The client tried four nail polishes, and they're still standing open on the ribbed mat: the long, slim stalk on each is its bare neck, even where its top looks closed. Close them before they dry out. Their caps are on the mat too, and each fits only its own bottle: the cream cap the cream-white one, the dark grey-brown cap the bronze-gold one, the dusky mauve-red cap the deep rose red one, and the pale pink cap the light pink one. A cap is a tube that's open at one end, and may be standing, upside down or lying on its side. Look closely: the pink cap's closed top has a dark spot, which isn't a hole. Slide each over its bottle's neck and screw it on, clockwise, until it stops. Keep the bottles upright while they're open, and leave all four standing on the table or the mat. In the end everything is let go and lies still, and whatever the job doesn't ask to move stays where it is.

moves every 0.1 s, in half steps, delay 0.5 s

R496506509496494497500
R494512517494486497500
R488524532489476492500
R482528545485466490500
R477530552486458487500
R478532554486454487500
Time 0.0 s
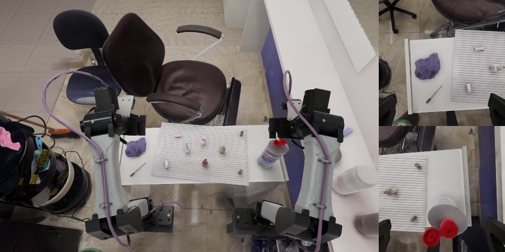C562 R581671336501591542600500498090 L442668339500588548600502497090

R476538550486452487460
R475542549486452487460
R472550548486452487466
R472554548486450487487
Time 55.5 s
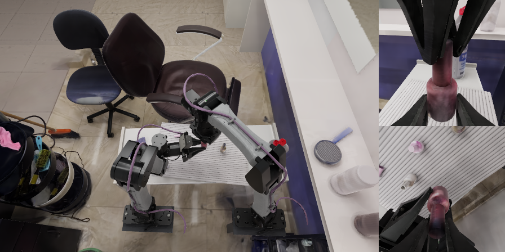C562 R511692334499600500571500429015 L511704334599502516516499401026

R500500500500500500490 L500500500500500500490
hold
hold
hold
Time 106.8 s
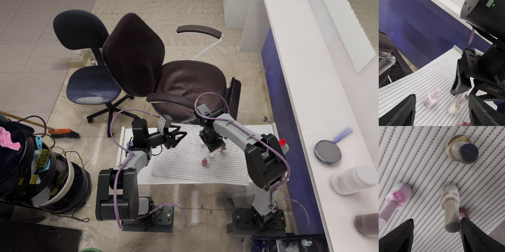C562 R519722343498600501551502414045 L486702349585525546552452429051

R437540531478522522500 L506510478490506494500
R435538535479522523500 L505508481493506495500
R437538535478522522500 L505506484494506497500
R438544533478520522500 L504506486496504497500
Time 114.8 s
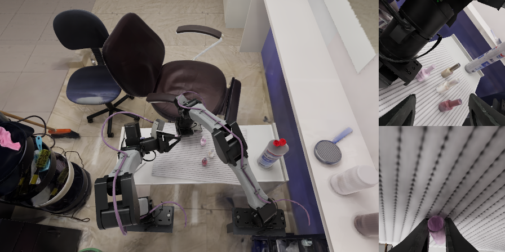C562 R481743363465593489529500404015 L481705343586532540551436443051

R539404492501492527490 L516504537460490490500
R551390492502490536490 L516502541459490489500
R535410497504490532490 L512500530467492491500
R530424492507488533490 L516504525473492492500
R523438485507486533490 L522504522478494494500
R524442477505486534490 L525502525482494496500
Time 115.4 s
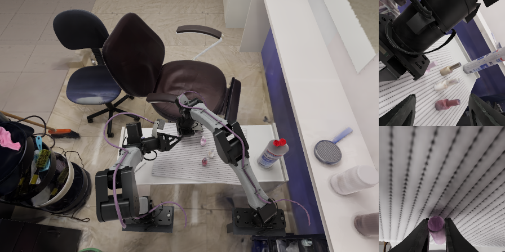C562 R485739361462592487529498404015 L482708345586535537549425456051

R515440489508488530490 L519496526489496497500
R514442497511490528490 L511490524
R510448494512492525490 L506488519
R509454488509492525490 L507488517
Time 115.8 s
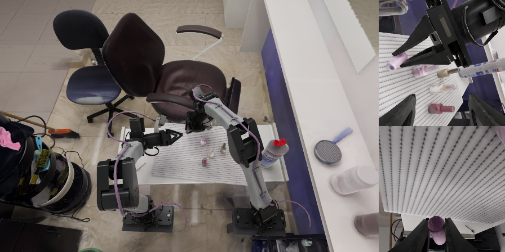C562 R493729360451586486531501405015 L484710348586537534547417471051

R507456492510492522490 L506488515
R503456496511494519490 L505490513
R504458495510494517490 L502494508
R503458494510494517490
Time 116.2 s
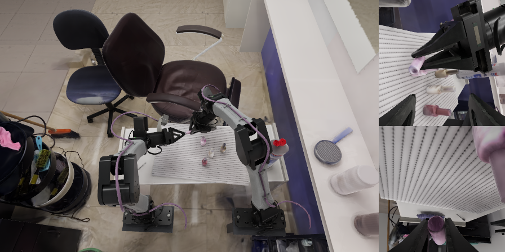C562 R497725359443581485533506406015 L486711350587538533546414477051

R506460494508494518490
R503464496509496516490
R499468498507496512490
R496470500506496510490
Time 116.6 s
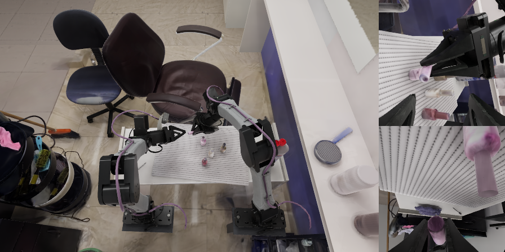C562 R499723357439578485534509406014 L487710351586537534546415476051

R494472501506496510490
R494472501508496509490
R496472500508498509490
R497474502507498508490
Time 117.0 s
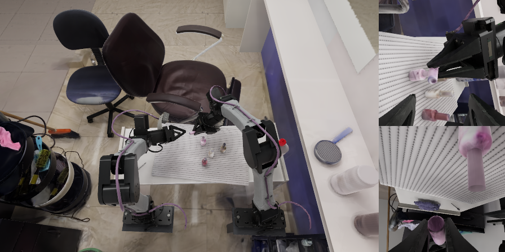C562 R501721357436576486534511407014 L487710352586537534546415476051

R498482501503498505490
R498494501
hold
hold
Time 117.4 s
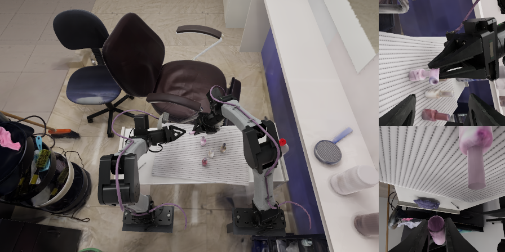C562 R500720356435574486535513407014 L487710352586537534546415476051

hold
hold
hold
R500506500
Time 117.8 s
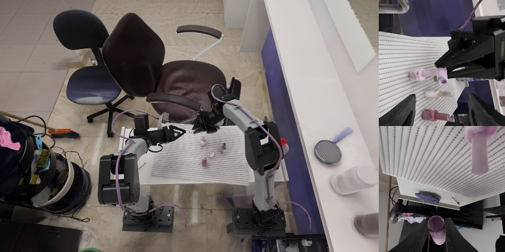C562 R500717356433573487535515408014 L487710352586537534546415476051

R501508497
R501508497
R501508497
R502508499
R502508499
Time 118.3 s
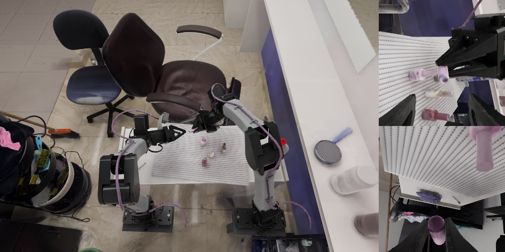C562 R500716357432573487535517408014 L487710352586537534546415476051

R502506499
R500504500
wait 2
L512506505500498500500
L524512510501496502500
L521512509
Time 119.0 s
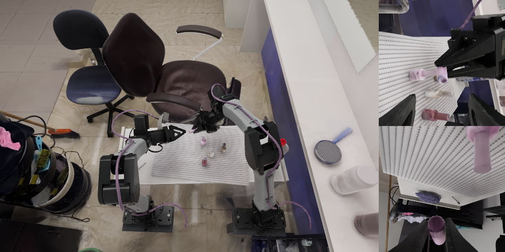C562 R500717357433573487535515408014 L487710352586537534546415476051

L519516510498494501500
L515518510496492500500
L517520509496494500500
L515520506496494500500
L510516506497494499500
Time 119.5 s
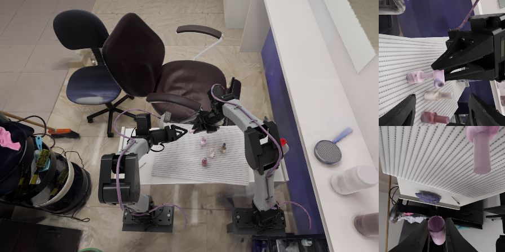C562 R500717357433573486535515408014 L490710352587537533547416473051

L510516506497494499500
L512516505497496499500
L512516505496496500500
L505512502496496500500
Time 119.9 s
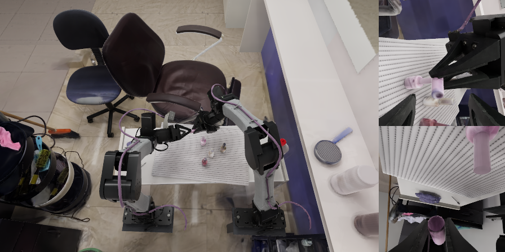C562 R500717357433573486535515408014 L493711354586538534547416474051

L501508502497494499500
L497506502497494499500
L497506499
L496508497
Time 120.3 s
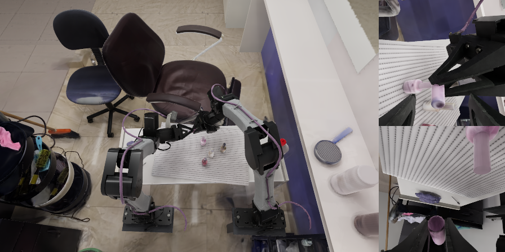C562 R500717357433573486535515408014 L495713355586538534547416474051

L498510497
L498508497
L499506498
hold
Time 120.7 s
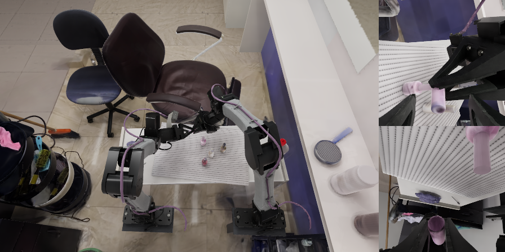C562 R500717357433573486535515408014 L496713356586538535547416474051

hold
hold
hold
L499502498500500500460
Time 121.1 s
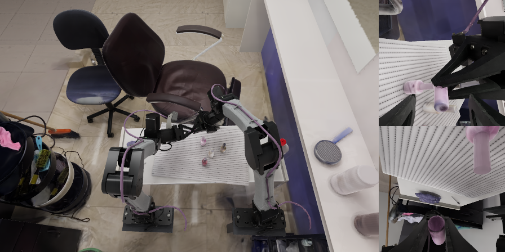C562 R500717357433573486535515408014 L496714355585538536548415476051

L499502498500500500460
L500500500500500500467
L500500500500502500485
L500500500500500500486
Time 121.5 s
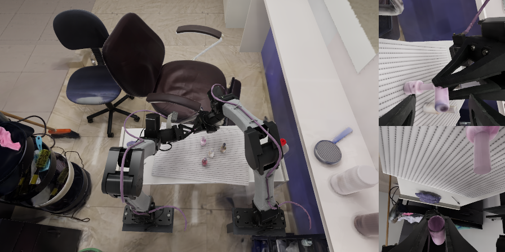C562 R500717357433573486535515408014 L496714355585538536548415476051

L500500500500500500486
hold
hold
hold
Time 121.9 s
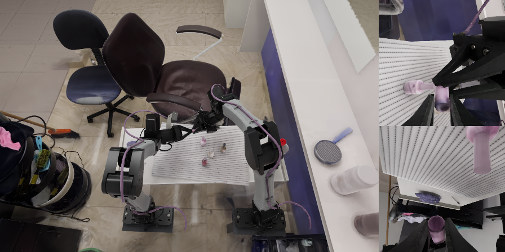C562 R500717357433573486535515408014 L496714355585538536548415477015

hold
hold
R500500500502500499517
R500500500500500500517
R500500500500500500515
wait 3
R516496505 L491494496498500501490
R530492508503500501500 L482490492497500504490
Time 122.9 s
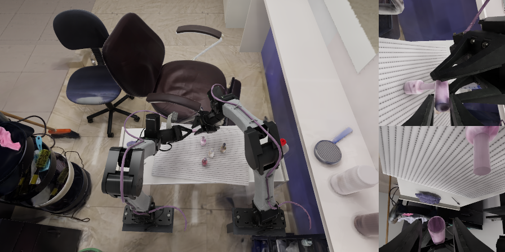C562 R500717357433573486535515408029 L496714355585538536548415477015

R552486507510498497500 L482488489492496511490
R568480503517494493500 L486480492489492518490
R575472490528488484500 L497474499485486527490
R575462478536484482500 L505480504480482534490
R573456470543480478523 L514490501473480538490
R572460473546480476523 L512500498468476541490
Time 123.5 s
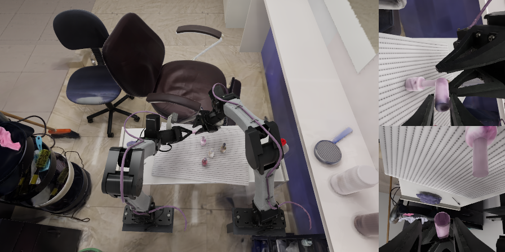C562 R502717358433573487535516408029 L495715354585540534549415479015

R574468477547480474512 L506504499464472543490
R573474479549480473500 L503502498465470545490
R570476486551480472500 L501502497465468545490
R568474490553480472500 L500510496464468546490
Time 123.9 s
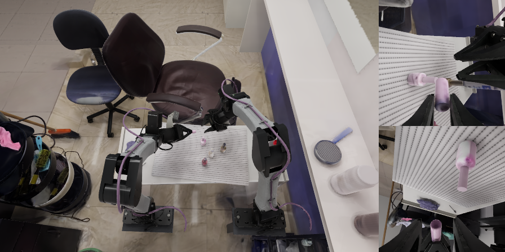C562 R514713358439579496540526412040 L497712354577554534561421488015

R563474494553480472500 L498518492461468545490
R563474497553480472500 L495520491460468548490
R559474499553480472500 L494514490462468547490
R556474501555480471500 L493510488462468547490
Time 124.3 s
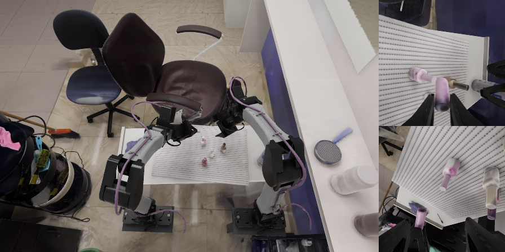C562 R524709353449586508551537422052 L502710354561572532575434504015

R551474501555480471500 L493508483463468548490
R547474506556480473500 L492508482463468548490
R543474508556480473500 L490508478461468549490
R541476511558482472500 L486508476461468549490
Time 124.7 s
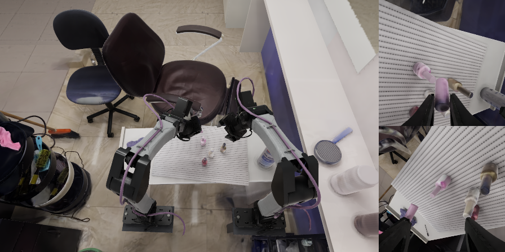C562 R532706351457588521561546435052 L506711355545585526584450519015

R536474514558482472500 L481514474465472547490
R532472516558482472500 L476520470467474544490
R522474519546486479500 L471516468474480535490
R521474520546488479500 L468508472482486526490
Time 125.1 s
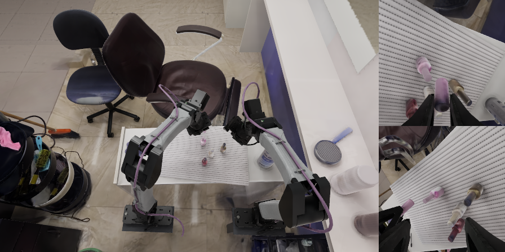C562 R540702349465585539573551454052 L512711356524596515589472536015

R519474521549486477500 L468498476489490518490
R520476516554486474500 L474494482493494513490
R519470517559484474500 L479494487495496512490
R513464523560484473500 L480494488495496512490
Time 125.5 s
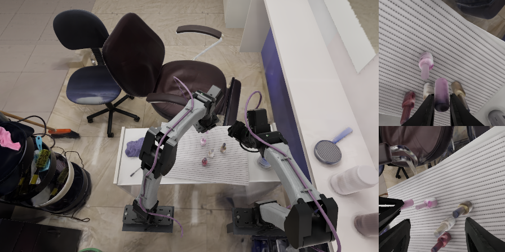C562 R543701348470579553581551470052 L514713356509599505588490547015

R509462525562482472500 L483494491496496509490
R506462527562482472500 L490496494498498505490
R505460525563484474500 L493502495
R502458524565484473500 L496502497
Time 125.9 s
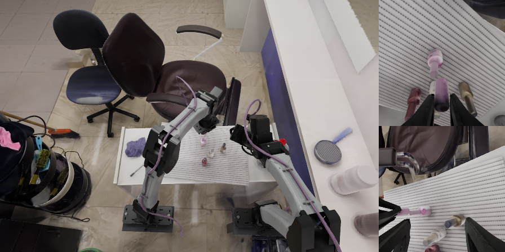C562 R546701348473572564587546485052 L513715355503600500587497550015

R499454523566484474500
R497452523566484474500
R496448521565484477500
R496446518553488484500
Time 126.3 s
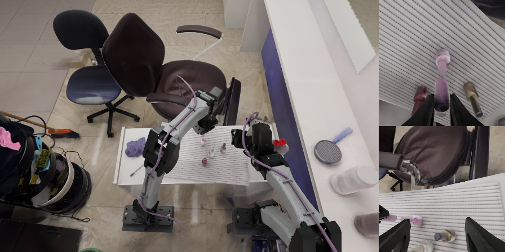C562 R547701349475558577594535504052 L511714354499600499586501551015

R497448515540492489500
R497452511529494495500
R497466506521496497500
R497476504515496498500
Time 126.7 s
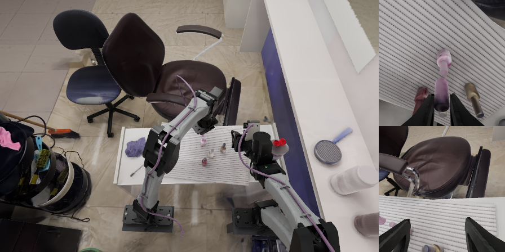C562 R547701350474543586596521518052 L511714353499600499586501551015

R498480501513498499500
R498486501510498501500
R499490498507498501500
R500490500
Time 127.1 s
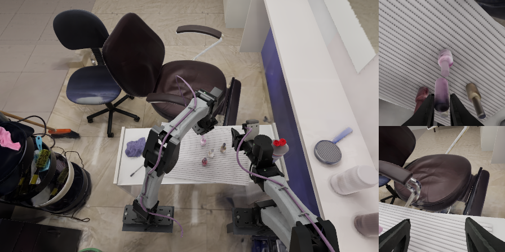C562 R547697352473534590596514523052 L510714353499600498586502551015

R500492500
hold
hold
hold
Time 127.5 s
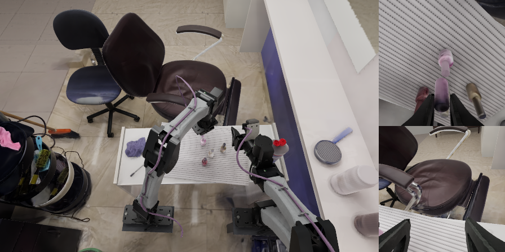C562 R547696352473531591596513524052 L510714353498600498586502551015

hold
L503504501
L504510500
L505510502
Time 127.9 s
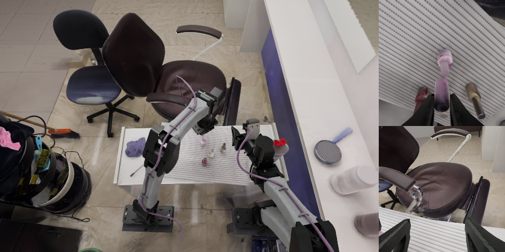C562 R547694352472528592596513525052 L510714353499600499586502551015

L507512501
L508514502
L507516501
L507514501
L504510500
L504510500
L503510498
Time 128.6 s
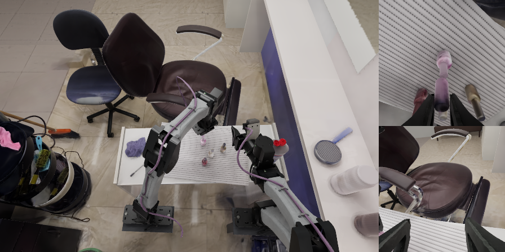C562 R547694352472528592596513525052 L511715354499600499586501551015

L503510498
L502510499
L502508499
L500508500
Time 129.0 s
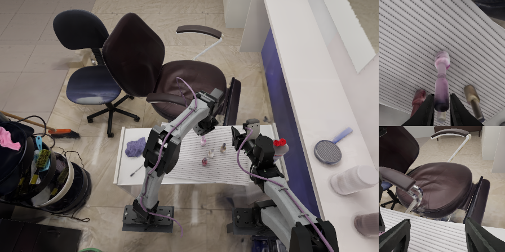C562 R547694352472528592596513525052 L511716354500600500586500551015

L500508500
hold
hold
hold
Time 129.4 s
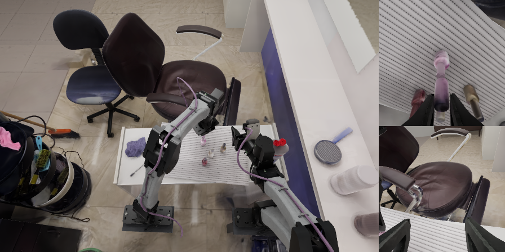C562 R547695352472529592596513525052 L512716354500600500586500551015

hold
L502504499
L502510499
L501512497
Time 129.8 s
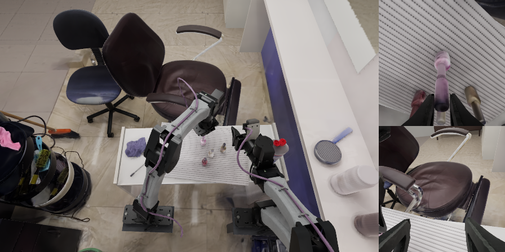C562 R547695352472529592596513525052 L512717354499600499586501551015

L501516497
L501516497
L502518499
L502516499
L503516501
L503518501
L502520499
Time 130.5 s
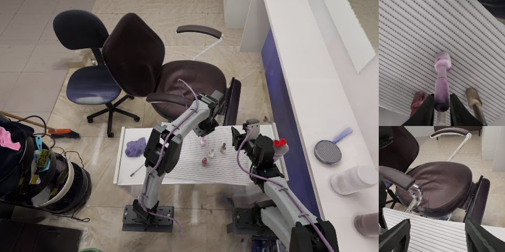C562 R547695352472529592596513525052 L511719353499600499586502551015

L501520497
L502520499
L502520499
L502522499
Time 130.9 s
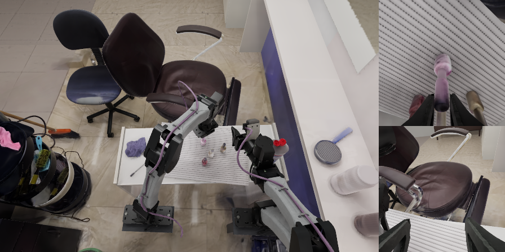C562 R547695352472529592596513525052 L512721353499600499586501551015

L502520499
L502520499
L502520499
L502520499
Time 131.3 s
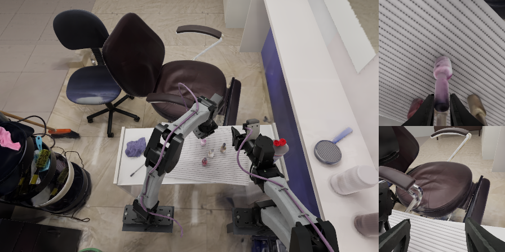C562 R547695352472529592596513525052 L511724353499600499586501551015

L500500500
hold
hold
hold
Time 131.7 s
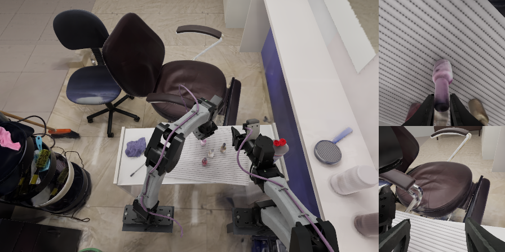C562 R547695352472529592596513525052 L511726353499600499586501551015

L499506498500508500490
L498514497500518500490
L497524495498526501490
L497528495498524501490
L497528495498560501490
L497528495498596501490
L497528495498628501490
L497526495498642501490
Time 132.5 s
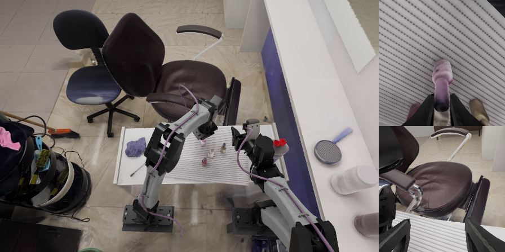C562 R547695352472529592596513525052 L511727353499600499587501549015

L497526495498650501490
L497526495498654501490
L497526495499656503490
L497526495499658503490
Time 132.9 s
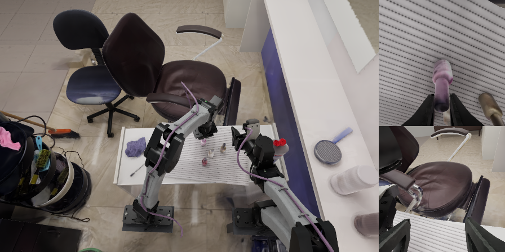C562 R547695352472529592596513525052 L511727353499600500599501515015

L497524495499658503490
L497526495498660501490
L497528495497660502490
L497530495497660502490
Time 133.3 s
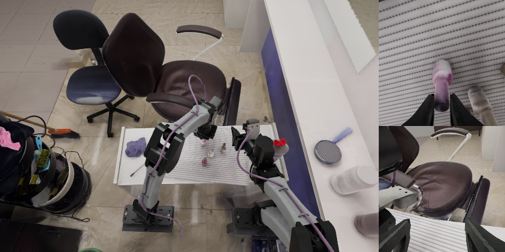C562 R547695352472529592596513525052 L511727353499600501590501456015

L497530495497660504490
L496530497499660503490
L496530497499660503490
L496530497499660503490
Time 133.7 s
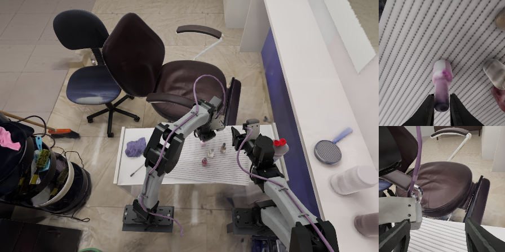C562 R547695352472529592596513525052 L511727353500600502528502404015

L495530498499616503490
L497530499498574501490
L497530499498540501490
L497530499498522501490
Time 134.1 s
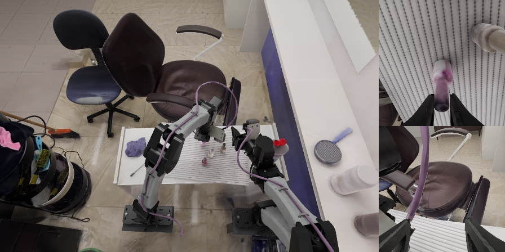C562 R547695352472529592596513525052 L510727353500600501465501406015

L500500500500500500490
L500500500500500500490
hold
hold
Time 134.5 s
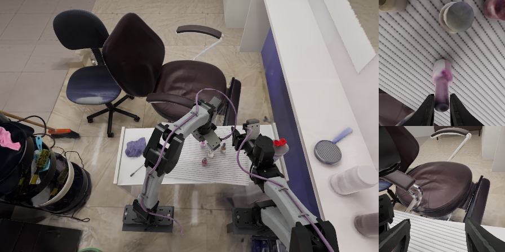C562 R547695352472529592596513525052 L510727353500600501423501436015

hold
hold
hold
hold
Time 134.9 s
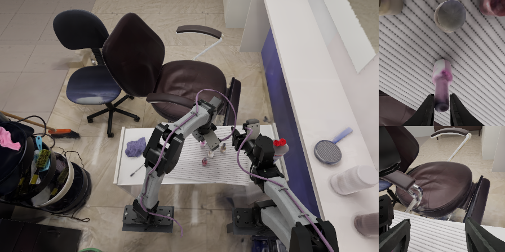C562 R547695352472529592596513525052 L510727353500600501420501439015

L501484502
L498468501
L481444499500492500490
L464424497500486500490
L465432495500486500490
R496496497505502497500 L449418494502478499490
R490494494511504491500 L441408497505472497490
R492492493511506491500 L445414496505474497490
R469502490518510487500 L438412496505468497490
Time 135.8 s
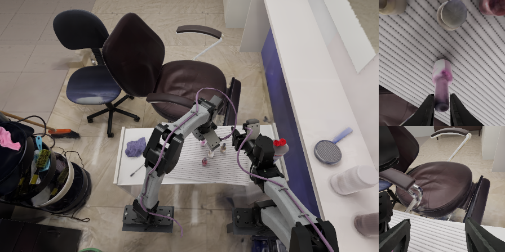C562 R547695352472529592596513525052 L510725353499600500421499438015

R452514488522514486500 L434412493503462498490
R460520490516512488500 L449428494503470498490
R469518497518518492500 L459432496503468498490
R469506502522524494500 L468436495505468497490
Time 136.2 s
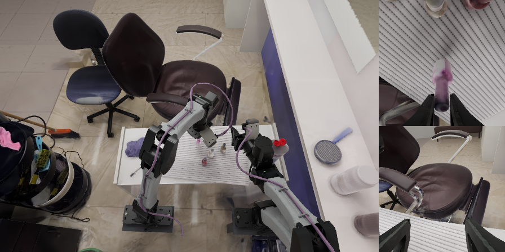C562 R545693351472526592596511526052 L502717353499600499429499430015

R451512495520518495500 L470438496503468498490
R449514494520518498500 L475436500505466497490
R455508498520522503500 L480436502505464497490
R453508499520522503500 L485440502505464497490
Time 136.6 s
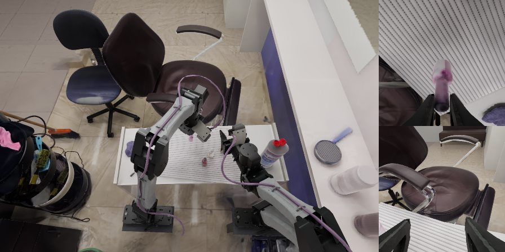C562 R535696349474521594596503526052 L495710353499600499440498420015

R444504499519518505500 L495450503503464498490
R445494504521518509500 L502458503502464499490
R451496502518516511500 L506466506500466500490
R468498500514516508500 L504480503497472499490
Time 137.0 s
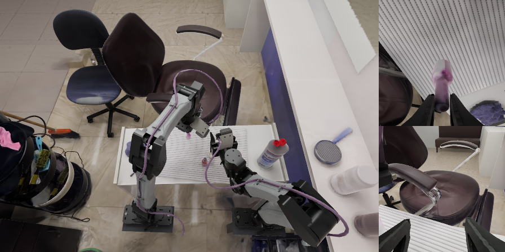C562 R522701348477517596597497524052 L493705354499600499453499412015

R478500498510514506500 L504488500496476500490
R483504498506512503500 L508488498496480500490
R480512497505510502500 L512486500498482501490
R485516497503508498500 L512488498500486500490
